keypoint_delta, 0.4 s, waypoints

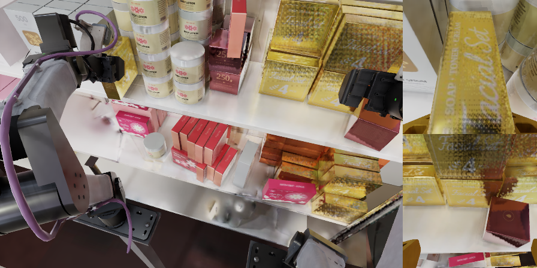R 333 294 334, 26 53 81, 95 -1 -30, 93. L -246 390 547, 17 53 83, 98 -1 -20, 42. Camera 498, 0 78 62, 100 0 0

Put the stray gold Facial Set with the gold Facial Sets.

R500500500 L503460414492500498532498496
